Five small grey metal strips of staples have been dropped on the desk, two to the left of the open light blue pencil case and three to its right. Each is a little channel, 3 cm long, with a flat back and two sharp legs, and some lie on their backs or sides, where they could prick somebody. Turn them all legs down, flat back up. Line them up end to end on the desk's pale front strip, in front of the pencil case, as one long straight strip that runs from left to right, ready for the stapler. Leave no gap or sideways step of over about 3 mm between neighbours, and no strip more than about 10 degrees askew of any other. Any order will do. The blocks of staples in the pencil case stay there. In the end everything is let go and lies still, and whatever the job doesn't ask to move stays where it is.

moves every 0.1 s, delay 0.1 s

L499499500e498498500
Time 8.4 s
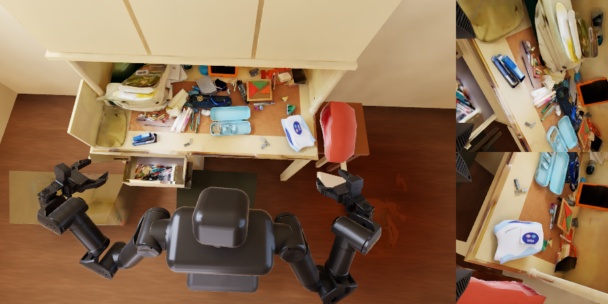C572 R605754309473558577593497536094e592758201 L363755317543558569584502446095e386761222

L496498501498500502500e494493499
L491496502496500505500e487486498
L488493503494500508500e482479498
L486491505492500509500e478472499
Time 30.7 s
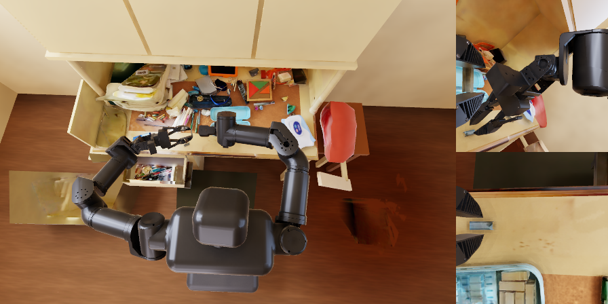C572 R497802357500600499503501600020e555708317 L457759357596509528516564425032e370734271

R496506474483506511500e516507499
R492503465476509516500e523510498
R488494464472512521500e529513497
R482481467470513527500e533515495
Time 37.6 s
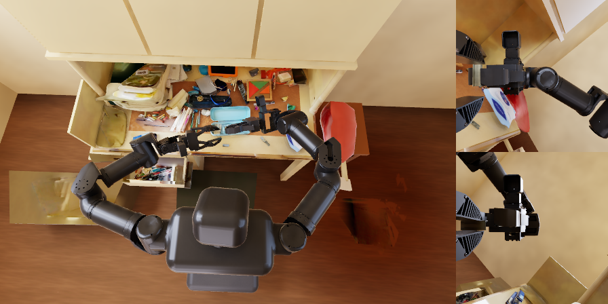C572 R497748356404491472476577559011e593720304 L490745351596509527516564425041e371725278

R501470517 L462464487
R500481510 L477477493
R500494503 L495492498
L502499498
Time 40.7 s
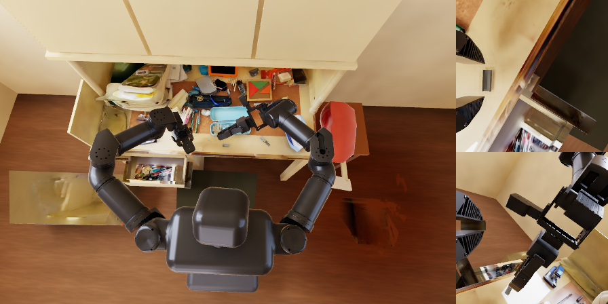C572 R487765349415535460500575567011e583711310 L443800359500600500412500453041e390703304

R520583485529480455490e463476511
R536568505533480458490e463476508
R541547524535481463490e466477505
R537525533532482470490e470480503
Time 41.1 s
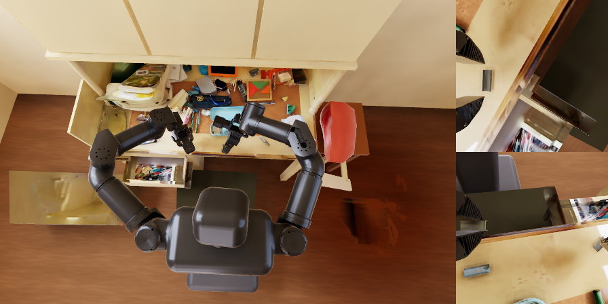C572 R497798347469591473516533593011e568703315 L443800359500600500412500453041e390703304

R527509532525485478490e476484501
R515501521515491487490e485490500
R506499509506496495490e494496500
R501499503
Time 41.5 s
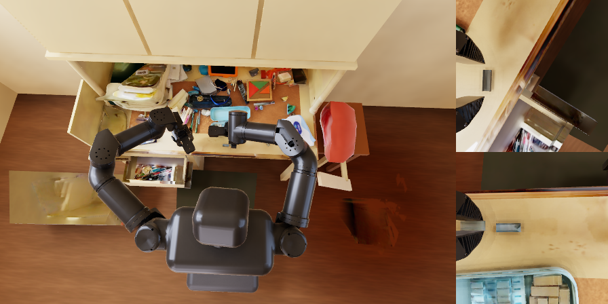C572 R507803357499600499504501600011e560697316 L443800359500600500412500453041e390703304

hold
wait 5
R499503500
R499508500
R500511499
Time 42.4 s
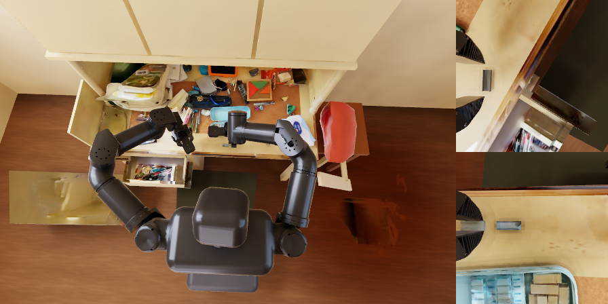C572 R507803358500600500503500600011e560697316 L443800359500600500412500453041e390703304

R501512499
R500509500e502513502
R500506500e503513501
R497503498
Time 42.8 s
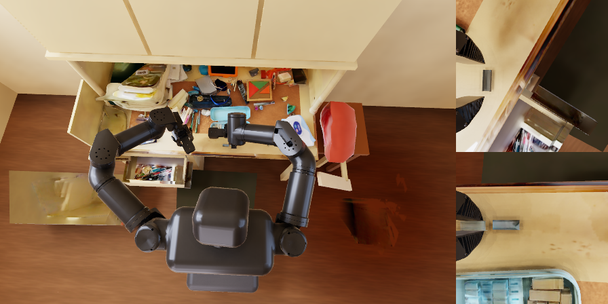C572 R508807358500600501502499600011e560701317 L443800359500600500412500453041e390703304

R497501499
R497501500 L500506500
R498501500 L499512500500501500500
R498500500 L498515500499502500500
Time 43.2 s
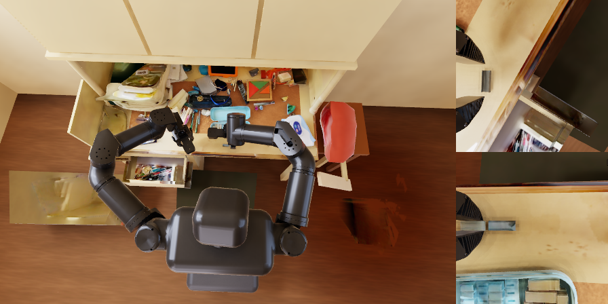C572 R507808358500600500503500600011e560702317 L444801359500600501411501454041e390704304

Re502509501 L498510499
Re503510501 L498509500
R498502497 L499510500
R499501498 L499510499
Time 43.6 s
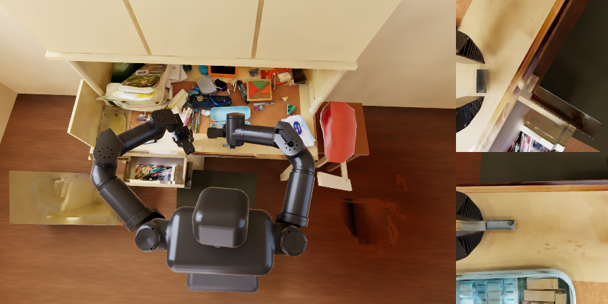C572 R506807358500600500503500600011e560704317 L443806359501600500411501455041e391706305

L499508499
L499505500
L499503500
R500500500500501500514 L499501501500500500483
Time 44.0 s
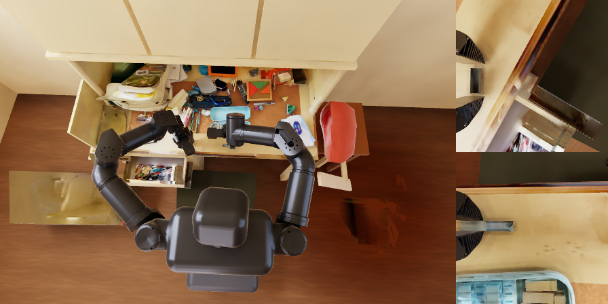C572 R506808357500600500503500600011e560705317 L443808359500600500411500455041e391707306

R500500500500501500510e502506500 L499501500500500500483
R499500500500500500508e502506500 L499500500500500501487
L499500500500500501492
L499501500500500500492
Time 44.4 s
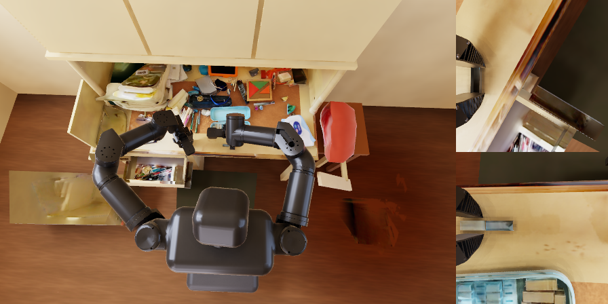C572 R506808357500600500503500600020e561706317 L443808359500600500411500455032e391707306

L500501499500500500492
L500500499
R500488501 L499481500
R500476500 L499461500
R500481502 L502468504
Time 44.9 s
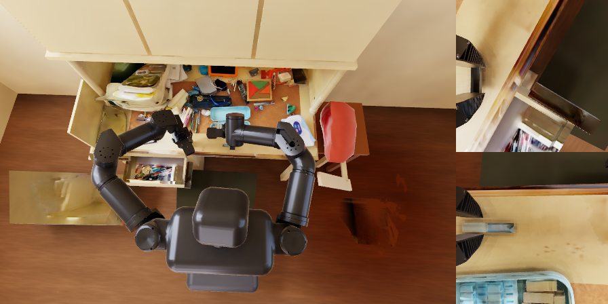C572 R506805357500600500503500600020e561705317 L442804358499600499411499455032e391706305

R500493502 L503487503
L501498499
hold
L501498501
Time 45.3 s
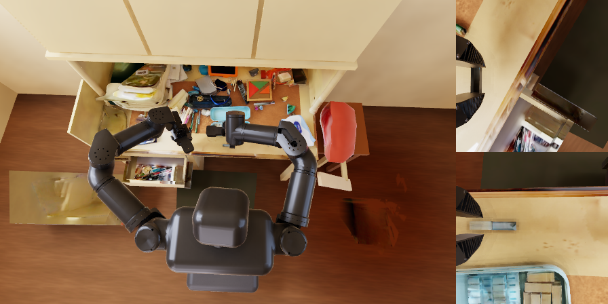C572 R505802357500600500503500600020e562702316 L443799359500600500411500455032e389703304

L501498501
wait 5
R499492499495502507500 L509493500500498493490
R498485498491504513500 L518486499500495486490
R498480502490506515500 L520482499500494483490
R495480500490505516500 L521482498499494483490
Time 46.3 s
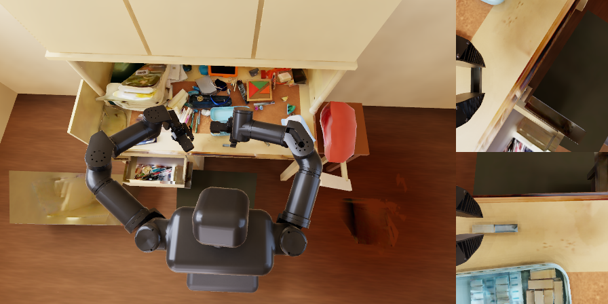C572 R505798357488599492506509599020e568702315 L448795359513599500414511451032e387703301

R496480500490505516500 L520482498499494483490
R496481499490505516500 L520484498500494483490
R496481499490505516500 L520484498500494483490
R496481499490505516500 L521484497499494483490
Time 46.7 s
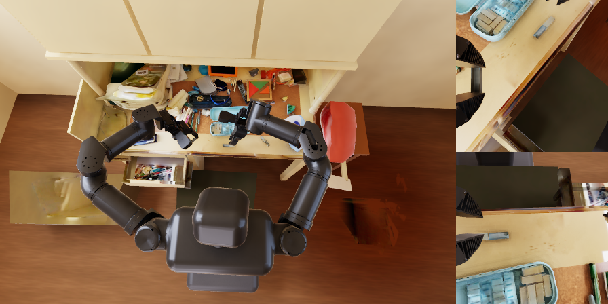C572 R504790356464591479509525596020e577703313 L457787358538593501424532443032e382705297

R496481500490505516500 L521484497499494484490
R496481500490505516500 L520484497499494484490
R497481500490505516500 L520483497499494483490
R497481500489505516500 L520484497499494483490
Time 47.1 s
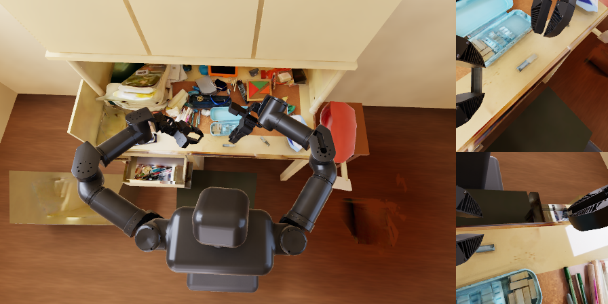C572 R503781356442576471508541591020e584707310 L466779357559580504440548436032e378707293

R497481500489505516500 L520484496499494483490
R497481500490506516500 L520484496499495483490
R497481500490506515500 L520484497499495484490
R497481500490505515500 L520484497499494484490
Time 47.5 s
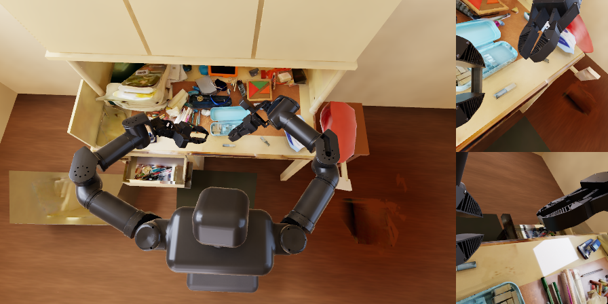C572 R502773355424555466503556583020e588712308 L475771357577563509460559430032e375710289

R496481500490505516500 L520484496499494483490
R497481500490505516500 L520484496499494483490
R498481500490505516500 L520485496499494484490
R498480500490505516500 L520484496499494484490
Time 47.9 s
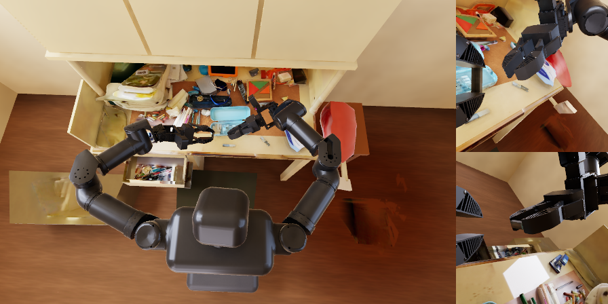C572 R500765355411531465494567574020e591718306 L483763356589543517482566427032e374713288

R498481500489505516500 L520484496499495483490
R498481500489505516500 L520484496499495483490
R498482500490505515500 L521485496499494483490
R498481500490505515500 L522484495499495483490
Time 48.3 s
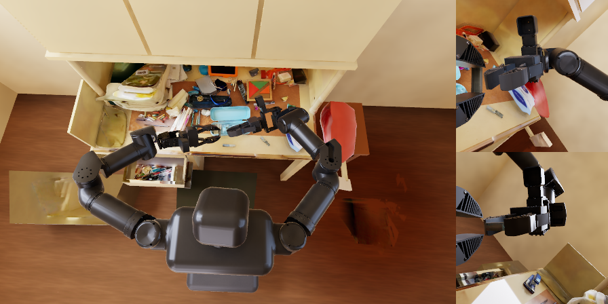C572 R499756355405504469482575564020e593723303 L491755356595519525506566426032e375717288

R499489500494502509500 L513492495499498491490
R499498499499500503500 L504500497
R499499500
hold
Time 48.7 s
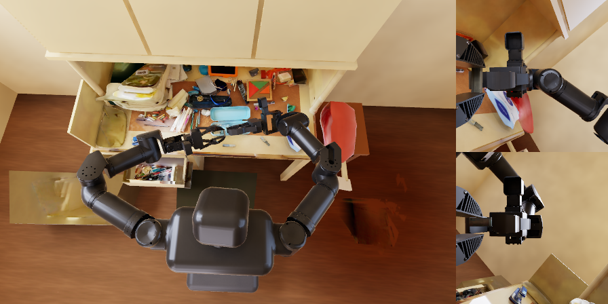C572 R499753355404492472476576560020e594727302 L496752354596509528515564425032e376719289

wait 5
R498499499
R496499498
R496498498
R497498498
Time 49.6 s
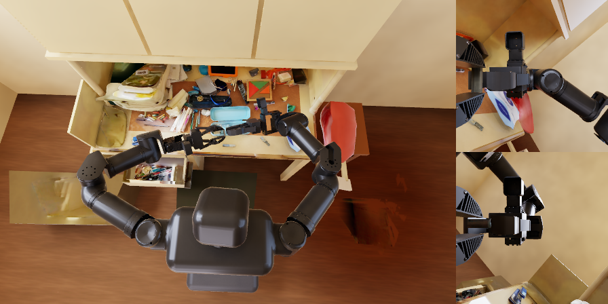C572 R498752354404492472476576560020e594727302 L496752354596509528516564425032e376719289

R498499499
R498499499
R498499499
R498499498
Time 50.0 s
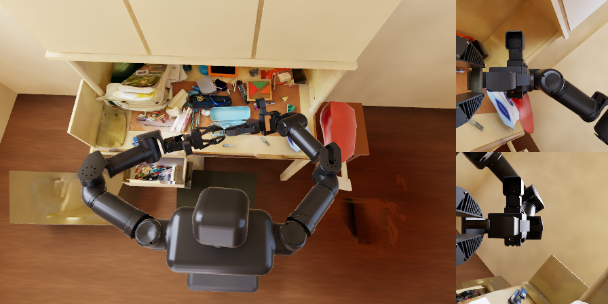C572 R497752354404492472476576560020e594727302 L496752354596509528516564425032e376719289

R498499499
hold
R499499500
R498499499
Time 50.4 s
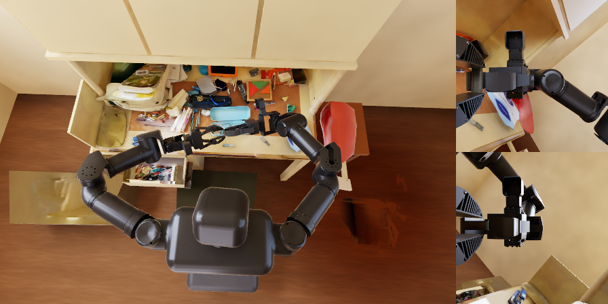C572 R496752353404492472476576560020e594727302 L496752354596509528516564425032e376719289

R497499499
R497499499
R497499499
R497499499
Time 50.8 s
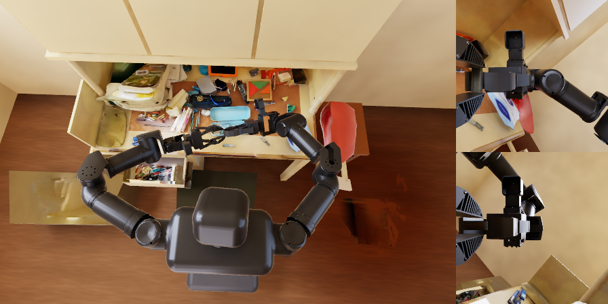C572 R495752353404492472476576560020e594727302 L496752354596509528516564425032e376719289

R498499499
R498499500500500500486
R499499500500500500486
R499500500500500500490
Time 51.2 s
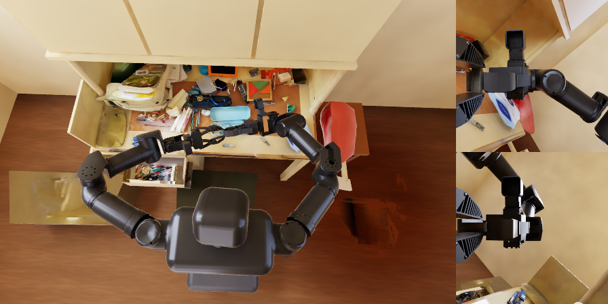C572 R495752353404492472476576560016e594727302 L495752355596509528516564425032e376719289

R500500500500500500491
R500500500500500500491
R500500500500500500492
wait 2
R500500500499500500494
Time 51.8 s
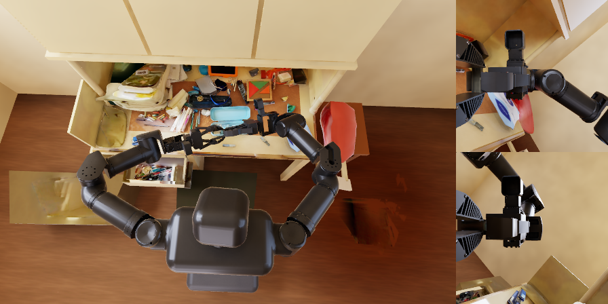C572 R495752353404492472476576560012e594727302 L495752354596509528516564425032e376719289

hold
hold
L500500500500500500514
L500500500500500500511
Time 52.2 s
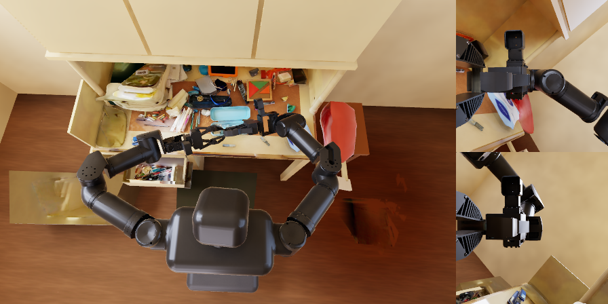C572 R495752353404491472476576560011e594727302 L495752354596509528516564425033e376719289

L500500500500500500508
hold
hold
hold
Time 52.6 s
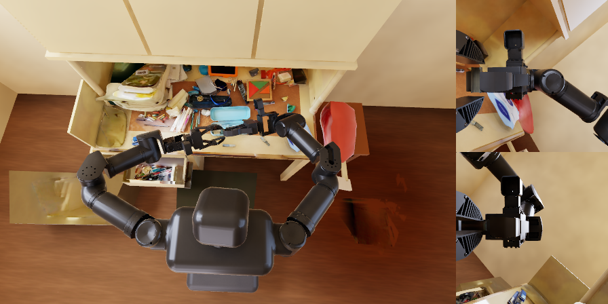C572 R495752353404491472476577560011e594727302 L496752354596509528516564425041e375719289

hold
R503497503 L495497499
R506493506 L491493497
R507484511 L479481494
R507478514 L471473490
R504471516 L463466490
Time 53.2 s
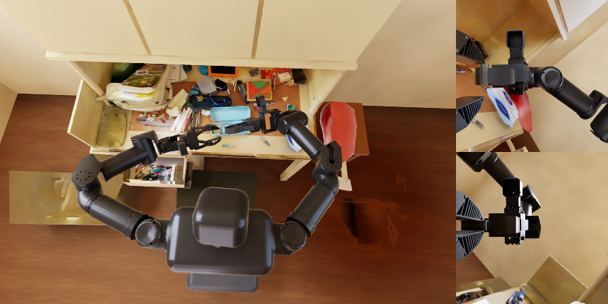C572 R497748356404491472476577559011e593725303 L490748352596510527515564424041e372717283

R501468517 L461463488
R499479510 L476476494
R500493504 L494491499
L501499498
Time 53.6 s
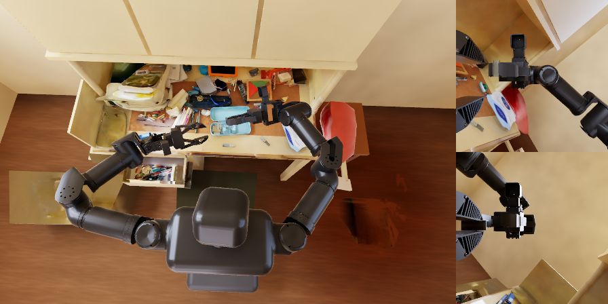C572 R498738361404491472476577560011e591720305 L478737350596509528516564425041e366715272

hold
hold
R494508495501499496490e499499501
R483528484503495487490e494495504
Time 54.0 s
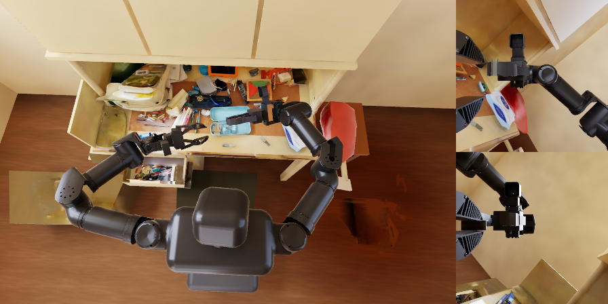C572 R498739360404492473477577560011e590719306 L478737349596509528516564425041e366715272

R473552470507490475490e487489509
R474573461512486465490e481484512
R488587461518483458490e476479513
R509592470524481455490e474475513
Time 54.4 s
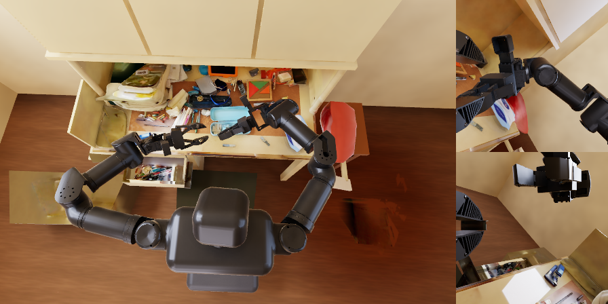C572 R489765349415536461500574568011e585715309 L478737349596509528516564425041e366715272

R531584486529481455490e473473511
R546568506533481457490e475473508
R551546523533481462490e476474506
R545525530530482470490e479477503
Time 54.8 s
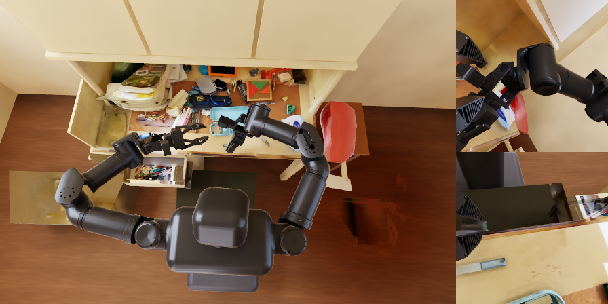C572 R503798347470592475516531594011e575705314 L478737349596509528516564425041e366715272

R535510530524486478490e485481501
R521502519514491487490e491488500
R508499507505496495490e497495500
R502500501
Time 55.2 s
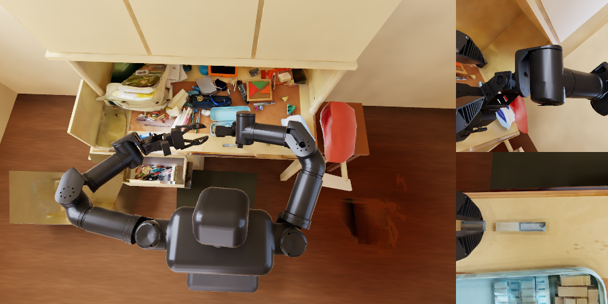C572 R516803357500600499503501600011e568699315 L478737349596509528516564425041e366715272

hold
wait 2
R499503500
R500507500
R500511500
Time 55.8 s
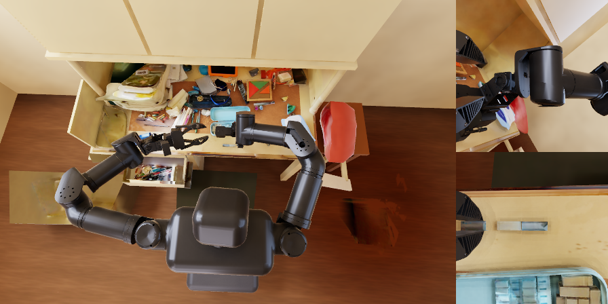C572 R516803357500600500503500600011e568699315 L478737349596509528516564425041e366715272

R500511500
R499507500
R499504500
R499503501
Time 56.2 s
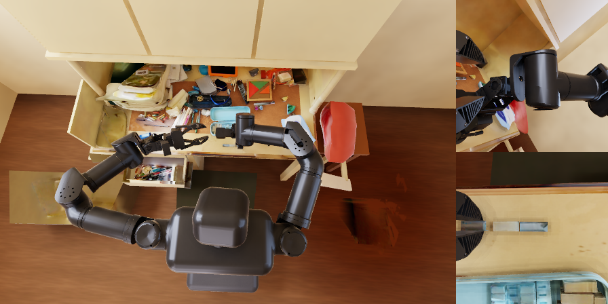C572 R516807357500600499503501600011e568701315 L478737349596509528516564425041e366715272

R498503501e502507500
R496502500e501508501
R496501499
R497500500
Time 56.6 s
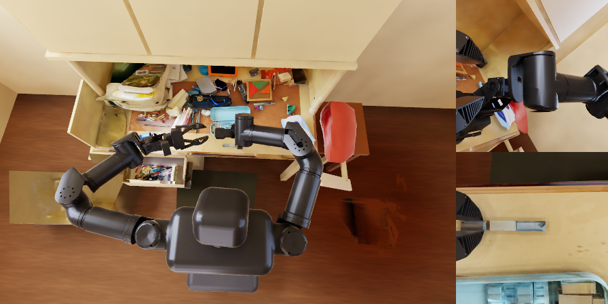C572 R515808357501600500503500600011e568703315 L478737349596509528516564425041e366715272

R497500500
R497500500
hold
hold
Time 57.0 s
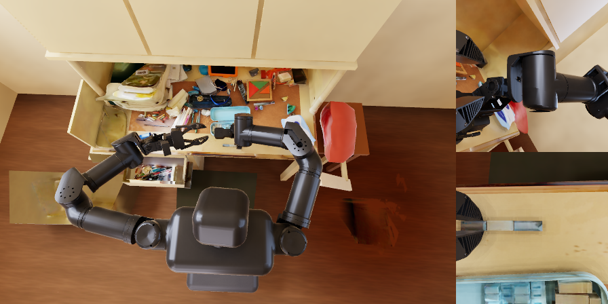C572 R515808357500600500503500600011e567703316 L478737349596509528516564425041e366715272

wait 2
R499500499500501501514
R499500499500501500510
R500500500500500500508
hold
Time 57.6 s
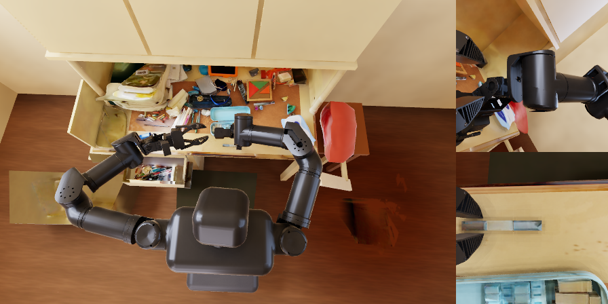C572 R514808357500600500503500600019e567704316 L478737349596509528516564425041e366715272

hold
hold
hold
R501488500500500500522
R501476500500500500522
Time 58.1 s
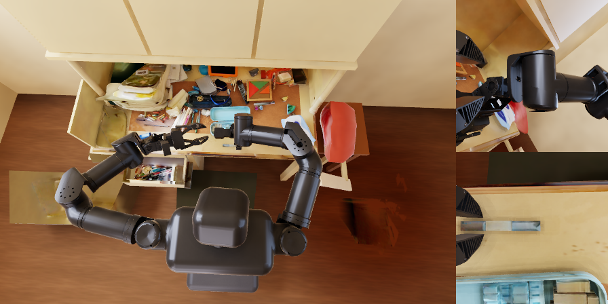C572 R514807357500600499503501600023e567703315 L478737349596509528516564425041e366715272

R499481502501500500516
R498493501501500500506
hold
hold
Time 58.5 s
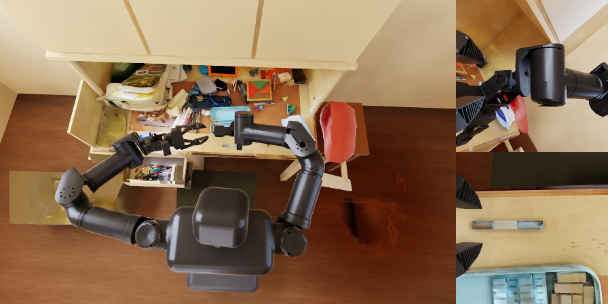C572 R515802357500600500503500600041e568700315 L478737349596509528516564425041e366715272

hold
R501500500500501500500e500499500
R507500502499504500500e501497499
R516500505499509499500e503494499
R523499508500513499500e504492498
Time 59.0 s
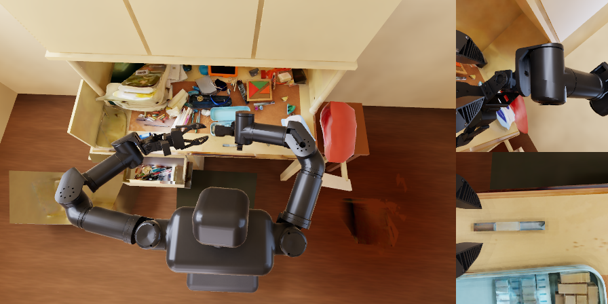C572 R516802357500600499508501600041e568699315 L478737349596509528516564425041e366715272

R529498509499517499500e506490497
R533496511499520499500e506488496
R536493513501521498500e506487496
R536491513501522498500e507486495
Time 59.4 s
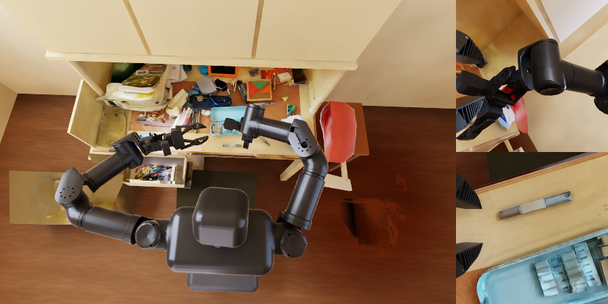C572 R527801359500600497533503594041e570695314 L478737349596509528516564425041e366715272

R534489513501523499500e507486495
R533487514502523499500e507486495
R530485513502521500500e507487494
R526486511502518500500e507489495
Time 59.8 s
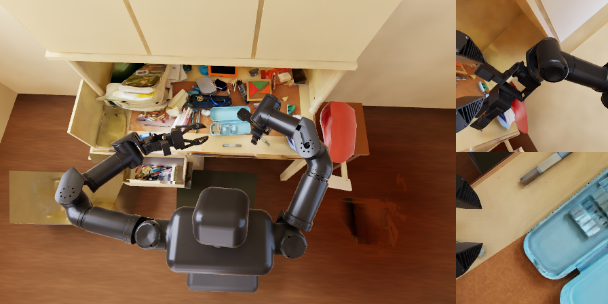C572 R540797363500600497561502579041e573690312 L478737349596509528516564425041e366715272

R522487511502515500500e505491496
R516490508502512500500e504493497
R511493506502507499500e502496498
R505497503e501499499
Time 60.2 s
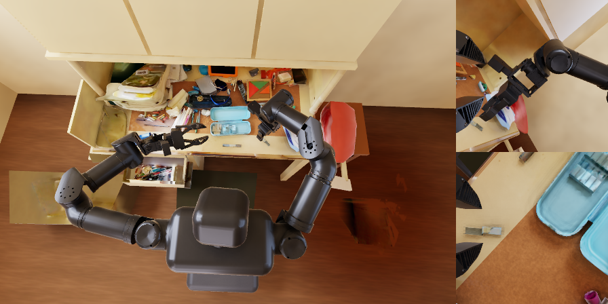C572 R547793365500600500576500566041e574686310 L478737349596509528516564425041e366715272

R501499501
hold
hold
hold
R501506501500501501479
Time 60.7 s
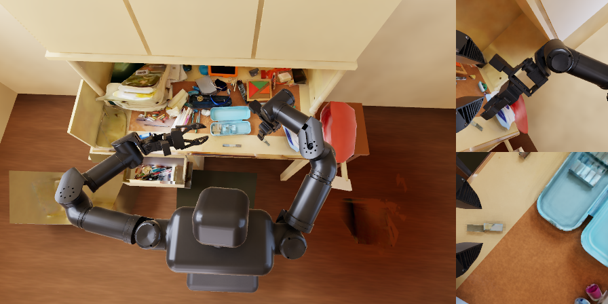C572 R548792366500600500576499565041e575686310 L478737349596509528516564425041e366715272

R501512500500502501479
R501515500499502500484
R501515500499501500494
R500510500
